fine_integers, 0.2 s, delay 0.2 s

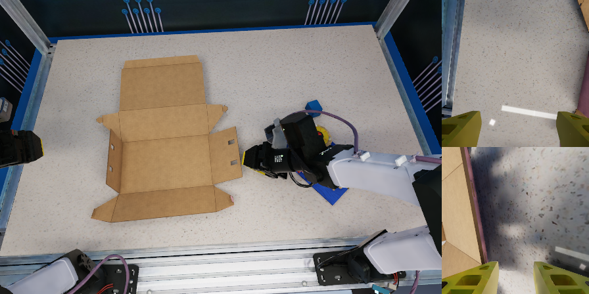R 258 -74 30, 23 70 -67, -9 -67 -73, 26. L 245 413 189, 33 5 -94, 17 -98 1, 57. Camera -1 6 696, 42 -1 -91, -5 -100 -1
25820,-7394,3039,-23080,2232,-2278,2597,24504,41319,18925,-30675,-2722,-5252,5658

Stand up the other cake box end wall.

28182,-5891,6062,-21979,1429,-3831,2536,24456,41598,19123,-30482,-2823,-5265,5682
